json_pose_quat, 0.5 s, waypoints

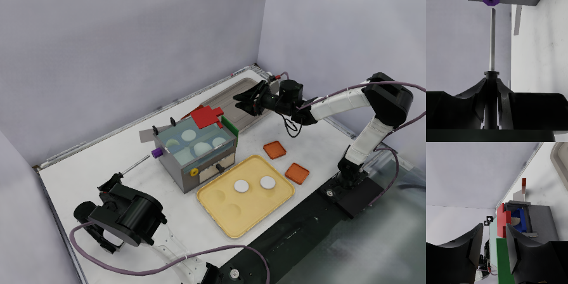R 417 -138 218, 94 30 -14, -6 -27 -96, 38. L 452 354 105, 61 -79 -4, -8 -1 -100, 18. Camera -154 415 903, 52 -39 -76, -61 -80 0
{"right": {"position": [0.417, -0.138, 0.218], "rotation": [0.479, -0.657, 0.370, -0.449], "gripper": 0.038}, "left": {"position": [0.452, 0.354, 0.105], "rotation": [0.199, -0.255, 0.676, -0.662], "gripper": 0.018}}

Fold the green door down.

{"right": {"position": [0.387, -0.121, 0.220], "rotation": [0.306, -0.820, 0.271, -0.400]}, "left": {"position": [0.452, 0.354, 0.107], "rotation": [0.201, -0.253, 0.676, -0.662], "gripper": 0.000}}
